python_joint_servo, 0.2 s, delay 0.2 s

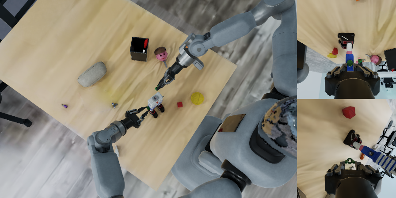R joints 8 30 -78 108 -61 22 -1, 422 -60 100, 22 73 -64, -31 68 67, 31. L joints -5 -32 72 -86 128 13 -59, 401 75 133, -21 -83 -52, 97 -24 0, 19. Camera 251 250 1356, 14 -18 -97, -82 -57 -1
right.servo_j([0.145, 0.529, -1.359, 1.886, -1.059, 0.385, -0.018])
right.gripper.move(0.031)
left.servo_j([-0.084, -0.563, 1.253, -1.505, 2.232, 0.219, -1.037])
left.gripper.move(0.019)

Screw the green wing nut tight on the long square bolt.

right.servo_j([-0.009, 0.417, -1.388, 1.846, -1.218, 0.166, 0.410])
right.gripper.move(0.000)
left.gripper.move(0.000)
